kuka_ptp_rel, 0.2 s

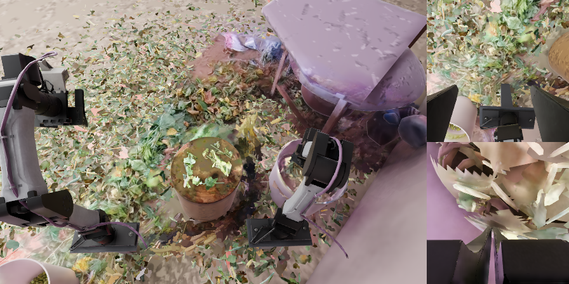R joints -24 103 40 -5 13 110, 314 -458 248, 24 -35 -90, -63 65 -43, 2. L joints 12 85 111 -87 5 9, 274 360 602, 50 2 -87, 2 -100 -1, 87. Camera -162 -48 1218, 50 -3 -86, -3 -100 2

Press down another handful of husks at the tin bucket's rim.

R: PTP_REL {A1 0.00, A2 -0.39, A3 0.63, A4 -1.88, A5 0.03, A6 0.57}
R: GRIP(2.0)
